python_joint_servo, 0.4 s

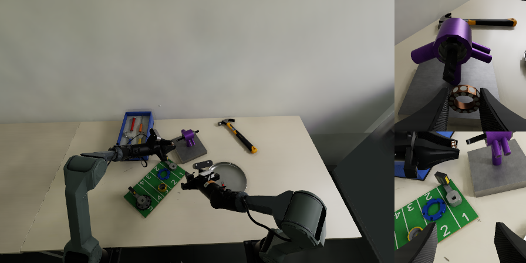R joints 53 87 -32 54 -23 -22, 282 -53 156, 73 41 -55, 34 -91 -24, 56. L joints -10 128 -72 77 -48 -44, 464 51 111, 42 -82 -39, -89 -46 2, 28. Camera -111 -55 895, 64 -2 -77, -4 -100 0
right.servo_j([0.928, 1.526, -0.565, 0.940, -0.396, -0.381])
right.gripper.move(0.056)
left.servo_j([-0.180, 2.231, -1.255, 1.340, -0.841, -0.761])
left.gripper.move(0.028)

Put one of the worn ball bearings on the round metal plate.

right.servo_j([0.690, 1.264, -0.475, 0.809, -0.189, -0.398])
left.servo_j([-0.366, 2.086, -1.065, 1.143, -0.549, -0.640])
left.gripper.move(0.000)
